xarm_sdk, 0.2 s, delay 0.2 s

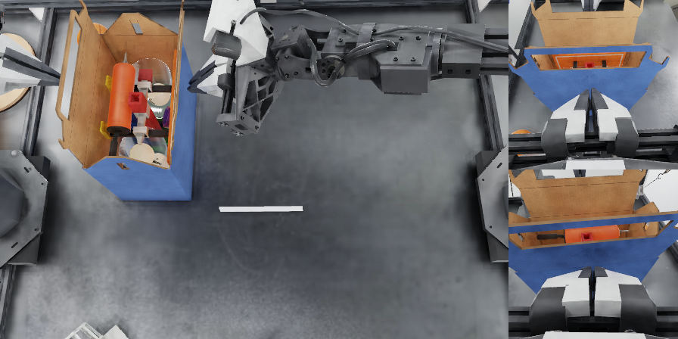R 126 86 222, 12 82 -57, 99 -14 1, 0. L 130 275 240, 0 -86 -52, -100 1 -3, 0. Camera -173 -7 781, 30 2 -95, 0 -100 -2
right.set_servo_cartesian([126.3, 85.9, 221.6, 179.1, -55.6, 82.5])
right.set_gripper_position(0)
left.set_servo_cartesian([129.7, 275.3, 240.2, -176.9, -58.8, -93.4])
left.set_gripper_position(0)

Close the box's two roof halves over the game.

right.set_servo_cartesian([125.7, 86.0, 222.7, 179.2, -55.7, 82.5])
left.set_servo_cartesian([130.4, 269.9, 236.7, -179.2, -59.8, -91.8])
